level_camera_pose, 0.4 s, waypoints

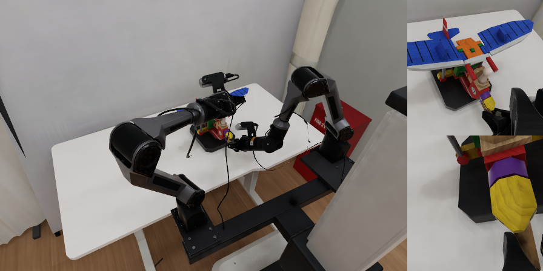R 127 768 766, -57 60 56, 82 34 46, 26. L 65 497 702, 10 55 83, 98 -22 2, 15. Camera 840, 0 68 73, 100 0 0
R532692442443560556582534546026 L516624426510555583598478502015

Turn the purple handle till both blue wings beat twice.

R536686438442561555581534547026
